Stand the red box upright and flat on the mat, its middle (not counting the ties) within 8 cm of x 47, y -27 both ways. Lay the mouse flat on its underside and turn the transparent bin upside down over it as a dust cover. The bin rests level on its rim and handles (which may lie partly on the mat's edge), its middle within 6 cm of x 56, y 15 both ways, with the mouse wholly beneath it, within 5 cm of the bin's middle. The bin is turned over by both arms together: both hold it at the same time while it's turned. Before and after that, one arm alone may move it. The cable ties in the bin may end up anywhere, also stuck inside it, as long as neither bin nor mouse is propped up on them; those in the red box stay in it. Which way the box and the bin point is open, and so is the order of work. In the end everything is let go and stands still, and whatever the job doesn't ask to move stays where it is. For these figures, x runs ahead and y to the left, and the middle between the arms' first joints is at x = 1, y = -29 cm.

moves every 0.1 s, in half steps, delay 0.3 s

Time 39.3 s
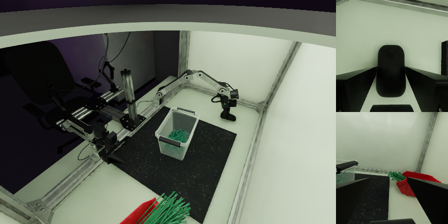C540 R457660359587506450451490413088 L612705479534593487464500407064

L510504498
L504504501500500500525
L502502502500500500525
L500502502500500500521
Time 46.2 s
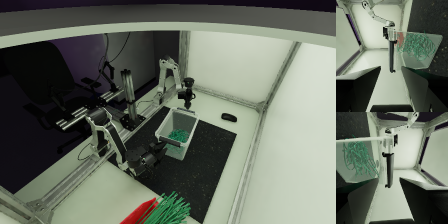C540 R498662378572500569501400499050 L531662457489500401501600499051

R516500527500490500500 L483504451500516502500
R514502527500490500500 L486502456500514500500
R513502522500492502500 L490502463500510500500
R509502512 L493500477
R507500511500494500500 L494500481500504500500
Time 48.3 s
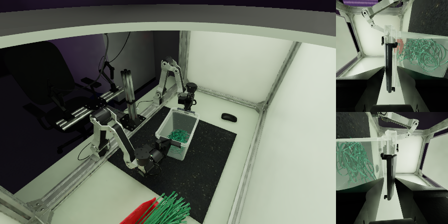C540 R503662385564500577500400500026 L527663442474500403501600500029

R500500508 L497498497
R500502508 L497498497
R500502508 L497498497
R499500506 L497498497
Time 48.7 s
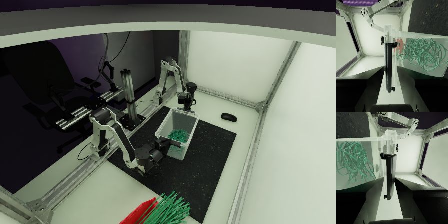C540 R503662385564500577500400500025 L527663442474500403501600500029

R499500506 L497498497
R499480506505498503490 L497476497501502506490
R500460508508498508490 L497454497502502510490
R498452509511498514490 L497444497504502516490
R500446508511498514490 L497444497504502518490
R500456508517496519490 L497456497505502523490
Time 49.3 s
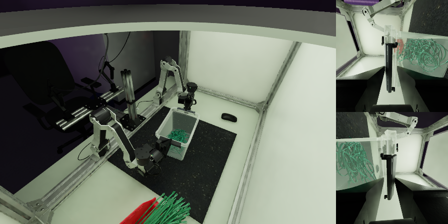C540 R504661385564500577504400497026 L527662442474500403496600501029

R500464510520496524490 L497466497507502529490
R498472511522496526490 L497476497507502533490
R498474511522496526490 L495480497508502535490
R498480511522496526490 L495482495507502533490
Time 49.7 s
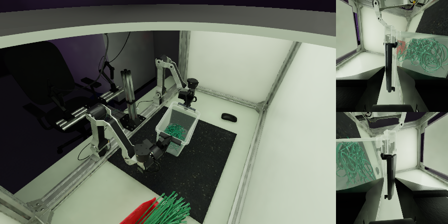C540 R504655385565501576519403485026 L527655443475501403478597506029

R498482511522498526490 L495486495508502535490
R498486511523498528490 L495488495508504535490
R498488511522496526490 L495492495508504535490
R499490513523496528490 L494494493508504537474
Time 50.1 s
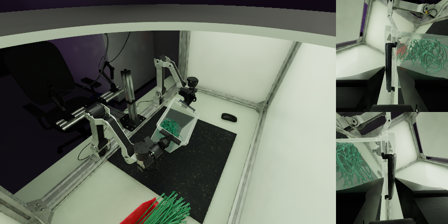C540 R504653385565501576539414468026 L527653443475500403453588512028

R499494513523496528490 L492496494508504535476
R499494513523496530490 L492496494510504537476
R499492513523496528490 L492498494510504535476
R501492512525496527490 L490496494510504537490
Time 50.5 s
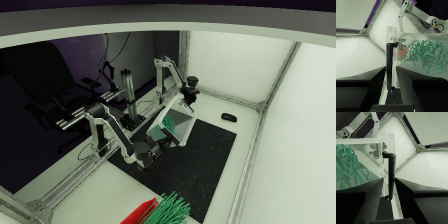C540 R503652385565501576555431454026 L527652443475499403431571517025

R501492512523496528490 L490496494508504537490
R499496515523496528490 L490496492509504539490
R499494515522496526490 L490500494511504539490
R499494515522496526490 L490500494511504539490
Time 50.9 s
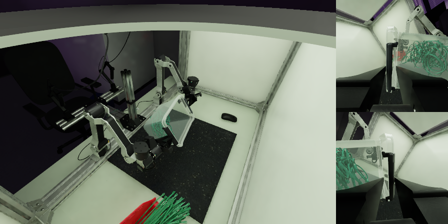C540 R503652385565501576568454443026 L528652443476500403416549521024

R499496515523496528490 L488498494509504539490
R499496515523496528490 L488498494509504539490
R499496515523494528490 L488502494511506539490
R497496515523494528490 L488502494511506539490
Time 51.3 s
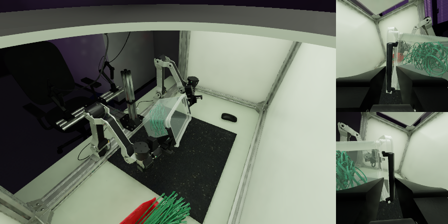C540 R503652385565501576575480437025 L528652443477500403405523523024

R497496515523494528490 L488500494511506541490
R497498515523494528479 L490500492509506541490
R497498515523494528480 L488498492509506539490
R497498515523494528480 L488500492510506537490
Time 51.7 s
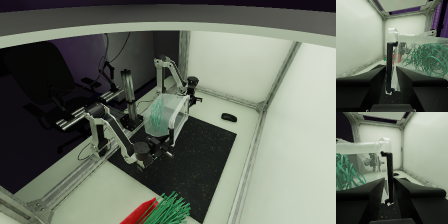C540 R504653385565501576576508435021 L528653444477500403403495523024

R497500515523494528490 L486500493511506539490
R497500515523494528490 L486498493509506541490
R498500517523494528490 L486498493509506539490
R498500517525494529490 L484502493510506537478
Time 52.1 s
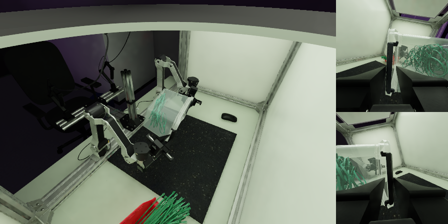C540 R503653385564501576571534439020 L528653444477500403408467521025

R498500517525496529490 L484502491511506539481
R498500517523494528490 L484500491509506539481
R498500517523494528490 L484500491509508539481
R498500517523494528490 L484504491509508539490
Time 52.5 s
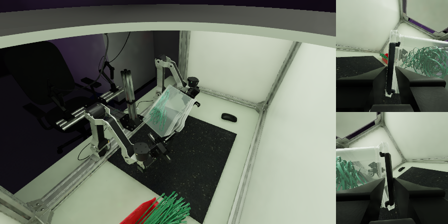C540 R504653384564501576561560448019 L528653444478500402420442518020

R496502519523494530490 L484504491511508539490
R496502519525492529490 L484504491511508539490
R496498519525492527490 L482502492509508539490
R496502519522492526490 L482502492508508537490
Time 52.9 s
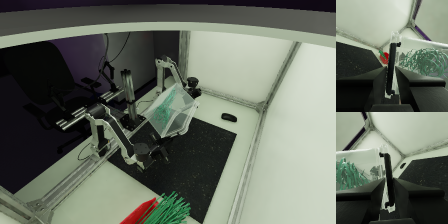C540 R504654384565501576546579460018 L528654444478500402440421514020

R495504522523492528490 L482506492510508537490
R495506522523492528490 L484506491511508539490
R497504521523492530490 L484506491509508539490
R516514527519490529490 L496512501510504535490
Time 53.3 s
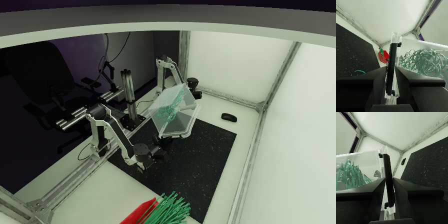C540 R504654384565500576527593476017 L528655444478500402463407508019

R537524535514488527490 L508520510513500530490
R556526541505486521490 L522518517513496522490
R567522540496484511490 L527510521508494510490
R560512538495484505490 L522500517505496503490
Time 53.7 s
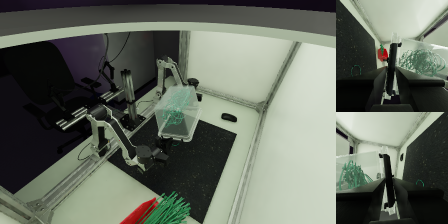C540 R505658385564502577506600492017 L529657445479501402489401501019

R560516540492484502490 L524500515504496499490
R563522541490484500490 L526504517505496497490
R558520540491486498490 L524502515503498497490
R560522540492486500490 L525502513503496497490
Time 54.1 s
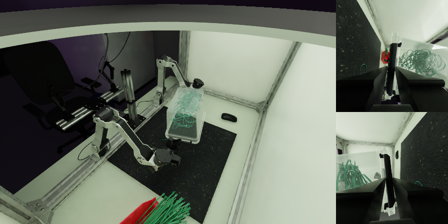C540 R516664388560510580494599492017 L536661450486507401499400493018

R563526541489484498490 L530504514503496497490
R558524540491486498490 L525504513503498497490
R559524542491486498490 L527506512503496497490
R563526541489484498490 L530506514503496497490
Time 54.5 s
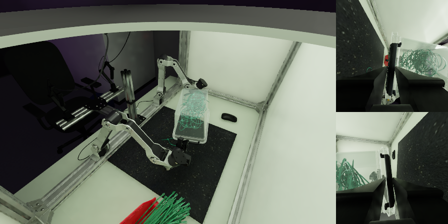C540 R527670392555517582493599484016 L543664454493512401498401488018

R559522542491486498490 L527504512502496498490
R561526542491486498490 L529506512502496498490
R563530543489486496490 L532508513503496495490
R559528542491486498490 L529506512501496496490
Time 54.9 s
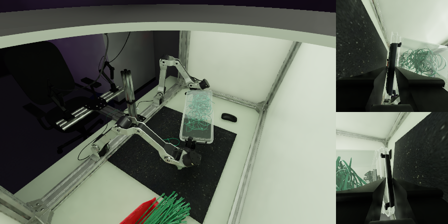C540 R538676395550523583493597477016 L549667459499516401499401484018

R552524540493488497490 L526504508502496498490
R548524538493488497490 L524502507501498496490
R548526540493488497490 L526500508501498494490
R548526540493488497490 L526500508501496496490
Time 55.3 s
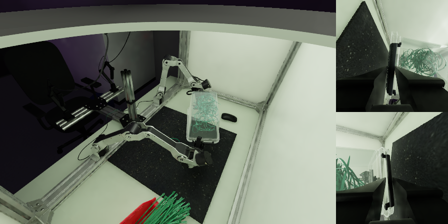C540 R549681399545529584493595471016 L555670463505520402500402480018

R530520532495490497530 L515496501
R512516524497494497530 L505492495499504494490
R499510513502496498529 L500488492497506495490
R495494503503496495511 L498488490495504497490
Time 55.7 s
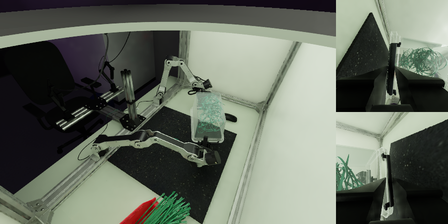C540 R557685402541533585494594466018 L560672466510523403501403478018

R490484490503494493510 L496486491495504497490
R485482479503496493507 L496486491497506497490
R491486479 L496486491497506497490
R492486475502506498500 L498482492495504495490
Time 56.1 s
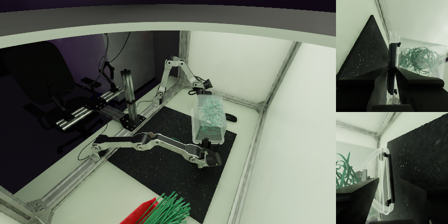C540 R557689402540535585494593464049 L561673466510523403501403477017

R493486471500510498500 L500480492494504493490
R491482467500510498500 L498480492493506495490
R493480469500510498500 L496478493493506495490
R495482468500510498500 L497478495493504495490
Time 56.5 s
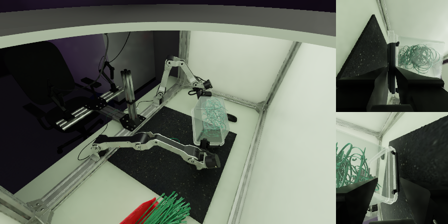C540 R555688400540533586496594466054 L561674466510525404501403475017

R495488470500510498500 L499476494492504494490
R495490470500510498500 L497478495492506494490
R495492470498508498500 L496478493493506495490
R496492472498508498500 L499478494493506495490
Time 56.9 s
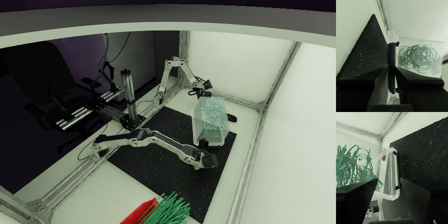C540 R553685398543532584495594466054 L561674466510525404501403475017

R499494478500506498500 L499476494492506494490
R500496484 L499476494492504494490
R501498485 L499476494492504494490
R501500485 L496476493493506495490
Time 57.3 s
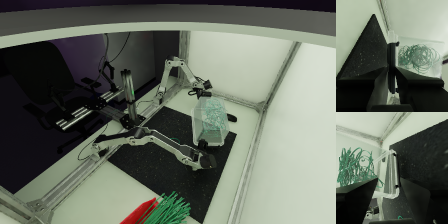C540 R552684396546533583495594466054 L561674466510525404502403475017

R501500485 L497478495493506495490
R503500485 L499476494492506494490
R503498485 L499476494492506494490
R503498485 L499476494492506494490
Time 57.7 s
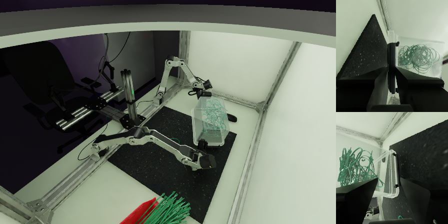C540 R552684396546532583494594466054 L561674466510525404502403475017

R501500485 L499476494492506494490
R501500485 L499476494492504494490
R503498485 L499476494493504495490
R503498485 L497476495493506495490
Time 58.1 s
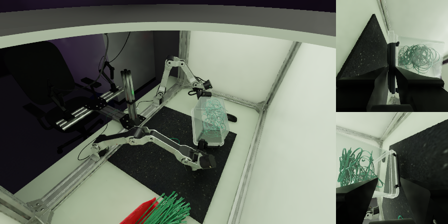C540 R552684396546532583494594466054 L561674466510525404502403475017

R503498485 L497478495493506495490
R501500485 L499476494492506494490
R501500485 L501476494492504494490
R503498485 L499476494492504494490
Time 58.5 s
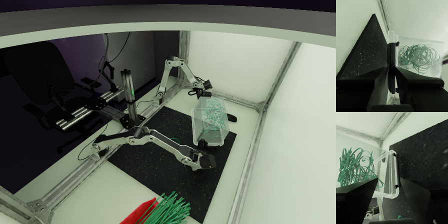C540 R552684396546532583494594466054 L560674466510525404502403475017

R503498485 L499476494492506494490
R503498485 L497478495492506494490
R501500485 L499476494492506494490
R501500485 L499476494492506494490
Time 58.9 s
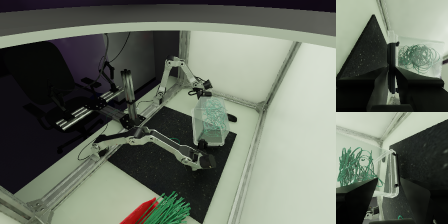C540 R552684396546532583494594466054 L561674466510525404502403475017

R503498485 L499476494492506494490
R503498485 L499476494493504495490
R503498485 L499476494493504495490
R503500485 L497476495492506494490
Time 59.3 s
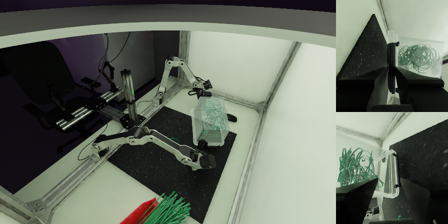C540 R552684396546532583494594466054 L561674466510525404502403475017

R503500485 L497478495492506494490
R503500485 L497478495492506494490
R503498485 L499476494492504494490
R503498485 L499476494493504495490
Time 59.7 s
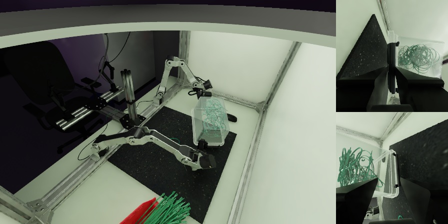C540 R552684396546532583494594466054 L561674466510525404502403475017

R503498485 L497478495493506495490
R503498485 L497478495493506495490
R503498485 L499476494492506494490
R501498487 L499476494492504494490
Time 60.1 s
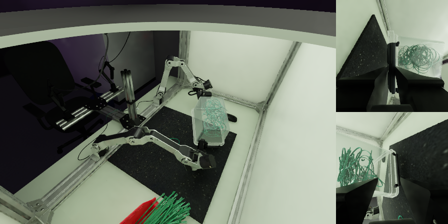C540 R552684396546532583494594466054 L561674466510525404502403475017

R501498494 L499476494492504494490
L499476494492506494490
L497478495493506495490
L499476494493506495490
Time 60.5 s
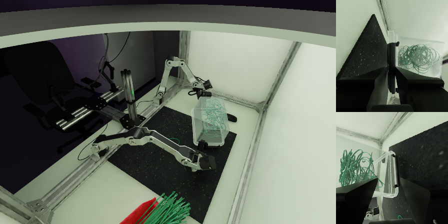C540 R552684394547532582494594466054 L561674466510525404501403475017

L499476494492504494490
L499476494492504494490
R505496476497510513500 L504478501492500494490
R510492455493520524500 L512478508493496495490
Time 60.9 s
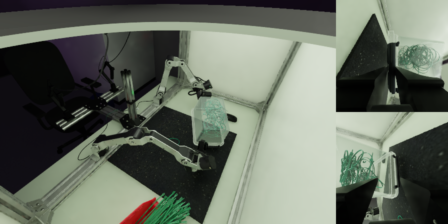C540 R552684394547532582494594466054 L561674466510525404502403475017

R513482438492526526500 L522480516494488493490
R510480434491528525500 L528480522496482493490
R504482436493528524500 L531482528496478493490
R500478438494528526500 L529480526496478493490
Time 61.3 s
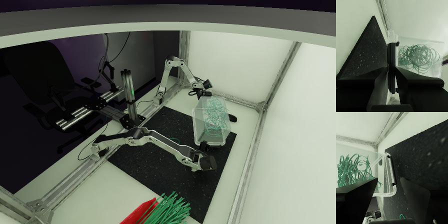C540 R553684389550540577480592465054 L562674466513524404503403476017

R494476438491528525500 L530482526496478491490
R492474436491526523500 L530482526498478490490
R482478438493526524500 L531482528498478490490
R480476437493528524500 L533482527498476492490
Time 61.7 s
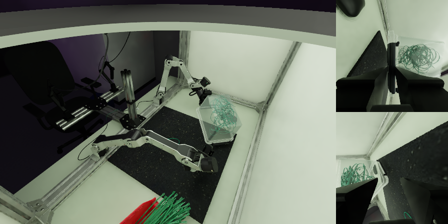C540 R554681377555554564456584467054 L569674471530524408508403477017

R468478440493530524500 L535478527500478490490
R462472443493530522500 L535478527500478490490
R453472445491528525500 L535476527500478490490
R449470446491528523500 L537476529499476488490
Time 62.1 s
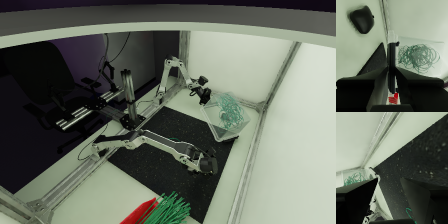C540 R550678366555567550436572474054 L575675477546525415512403478017

R449472446491530523500 L537476529499476488490
R447472446491530523500 L539474528499476488490
R445478447491530523500 L539474528499476488490
R445482447491530523500 L539472528501476487490
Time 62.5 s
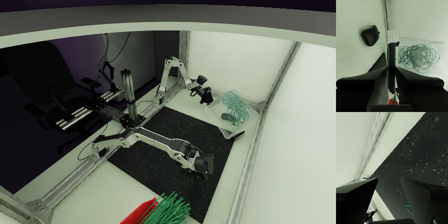C540 R542674355551578535420559485054 L581676483560526425517404479017

R443482447491528523500 L538472524501478487490
R443486449491528523500 L535470521499478488490
R445488447490530521500 L532468515501482485490
R443488447491530523500 L529468512501484485490
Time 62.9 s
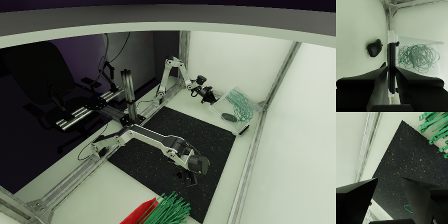C540 R531672345543588520410544500054 L587678489573528437521404481017

R439492448489530523500 L526468504501488485490
R443494447488530521500 L523468503501486485490
R440500450491530523500 L517480502502492489490
R438502451491530523500 L508494500505500495490
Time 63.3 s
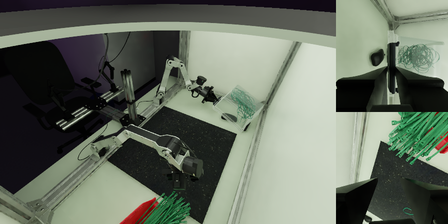C540 R520670335531595506406529517054 L591679494581530450525405483017

R462504468493516514500 L505492497503502495490
R460506470493516514500 L500506502504502499490
R447506465492524520500 L495522507505500503490
R458506477495518515500 L495520505
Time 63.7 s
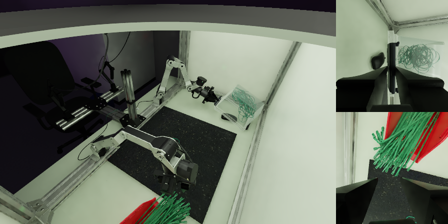C540 R509670325517598495408518534054 L593680495583531454525405482017

R455500471493516514500 L493526506505500505490
R442500468489522517500 L490538508508500508490
R452498476491518514500 L492532508506500507490
R446492477491518514500 L492538508507500511490
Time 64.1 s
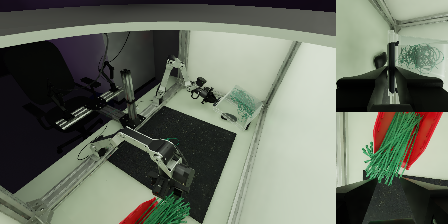C540 R501671320506599489411510545054 L592683495583533455526406479016

R437490475487520517500 L490544510511500514490
R449494483491516514500 L490540508509500512490
R444492480491518514500 L494532508509500512490
R435490478487520517500 L494532510513500513490
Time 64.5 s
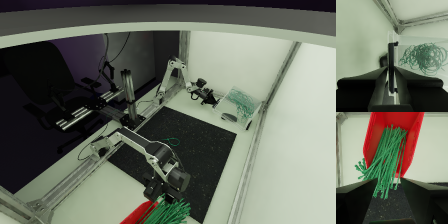C540 R491670314494598481417505556054 L590688496581539456531408475015

R443490482491516514500 L496528509511500512490
R450490487490514512500 L496524509511498512490
R455488490490512512500 L495526507511498514490
R459490491492510510500 L495524507511498514490
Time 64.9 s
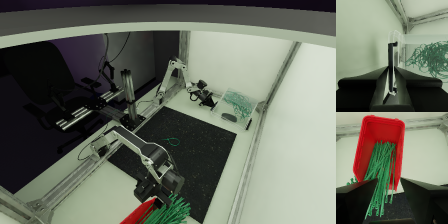C540 R480669310481595475425502566054 L588695497576548457538413469014

R465492491494510508500 L497518507510498510490
R472494492495508507500 L499514504508500508490
R483496496497504505500 L498510502505500505490
R490498500 L498512502508500506490
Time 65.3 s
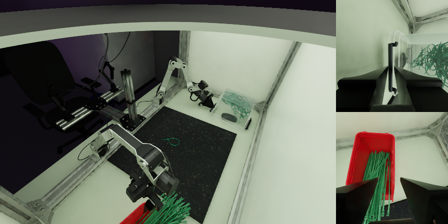C540 R472668308472592471430501572054 L588699499573557461545418465015

R496500501 L498516502510500508490
L498520502511500512490
L498516502508500508490
L498516502510500508490
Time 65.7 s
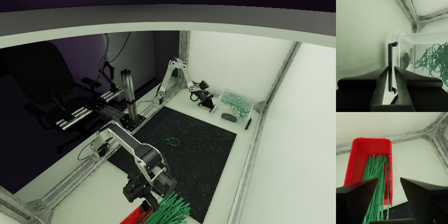C540 R469667307469590470432501574054 L587701499570561463549421462015

L498520502513500511490
L498516500508500510490
L500508500505500505490
hold
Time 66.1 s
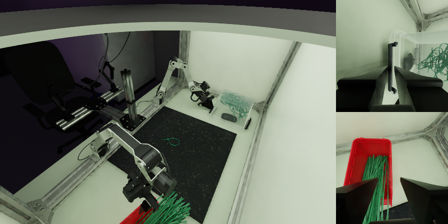C540 R469667307469590470432501574054 L587703500567566466553426459015

hold
hold
hold
hold
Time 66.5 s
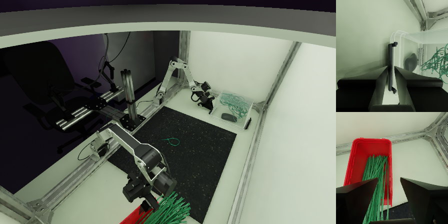C540 R469667307469590470432501574054 L587704500565569468555429457015

hold
hold
hold
R490522494 L498500498500500500516
